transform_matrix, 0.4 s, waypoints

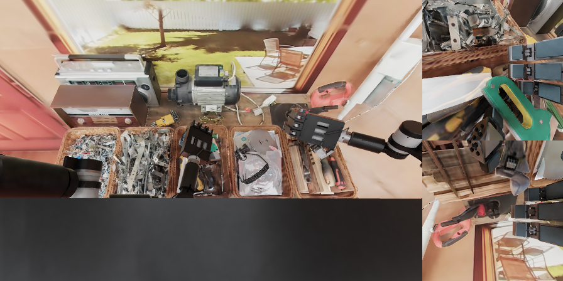R 463 -399 128, 57 -41 -72, -77 -58 -28, 48, tips -111 -56 137, -128 -134 129, -87 -133 134, -63 -153 127. L 389 58 56, -12 40 -91, 90 44 8, 34, tips -113 62 134, -118 124 129, -80 125 128, -54 140 121. Base. Head 0 63. Camera 42 0 864, 45 -1 -89, 0 -100 1
right matrix: 0.300 -0.766 0.568 0.463 -0.707 -0.579 -0.407 -0.399 0.641 -0.279 -0.715 0.128; gripper: 0.048; thumb: -0.111 -0.056 0.137; index: -0.128 -0.134 0.129; middle: -0.087 -0.133 0.134; ring: -0.063 -0.153 0.127
left matrix: -0.430 0.895 -0.116 0.389 0.806 0.439 0.397 0.058 0.406 0.078 -0.910 0.056; gripper: 0.034; thumb: -0.113 0.062 0.134; index: -0.118 0.124 0.129; middle: -0.080 0.125 0.128; ring: -0.054 0.140 0.121
base: 0.000 0.000 0.000
head: 0.000 1.100

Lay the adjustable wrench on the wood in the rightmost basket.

right matrix: 0.313 -0.775 0.550 0.464 -0.709 -0.576 -0.408 -0.400 0.632 -0.262 -0.729 0.123; gripper: 0.047; middle: -0.086 -0.133 0.134; ring: -0.063 -0.152 0.127
left matrix: -0.429 0.896 -0.117 0.389 0.803 0.438 0.404 0.058 0.413 0.079 -0.907 0.056; gripper: 0.032; ring: -0.055 0.141 0.122
head: 0.000 1.097
